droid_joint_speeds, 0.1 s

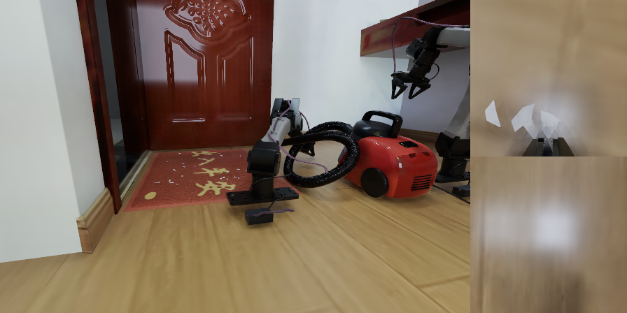R joints -12 74 91 -80 -6 -12, 271 -390 319, 47 1 -89, 2 -100 0, 90. L joints -36 161 141 -33 30 31, 480 -100 27, 13 -71 -69, -98 -21 4, 4. Camera -569 560 306, 95 -22 -24, -23 -97 0

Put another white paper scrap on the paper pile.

[0.00, 0.00, 0.00, 0.00, 0.00, 0.00, 0.00, -0.02, 0.00, -0.02, -0.01, -0.03, 0.01, 0.99]
